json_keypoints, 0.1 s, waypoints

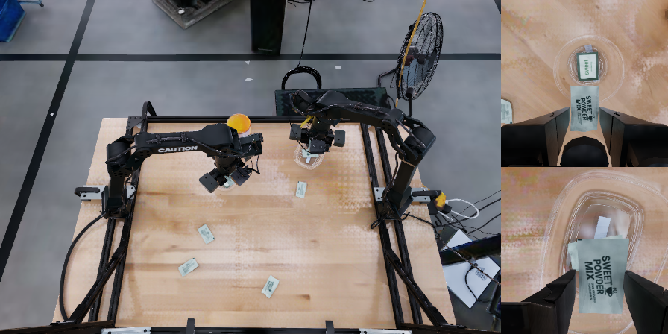R 221 -210 77, 0 0 -100, 17 99 0, 33. L 85 84 117, 0 0 -100, 71 -71 0, 32. Camera -295 4 1025, 41 1 -91, 1 -100 -1
{"right": {"points": [221.4, -209.9, 196.6, 216.7, -236.2, 76.7, 225.4, -184.3, 76.5]}, "left": {"points": [85.1, 84.8, 237.4, 103.1, 65.9, 117.4, 66.6, 102.5, 117.3]}}

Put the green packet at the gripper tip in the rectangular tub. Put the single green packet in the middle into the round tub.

{"right": {"points": [225.4, -210.3, 196.1, 221.5, -234.1, 76.1, 229.7, -186.3, 76.1]}, "left": {"points": [84.9, 84.3, 237.7, 101.3, 67.9, 117.7, 68.6, 100.6, 117.7]}}
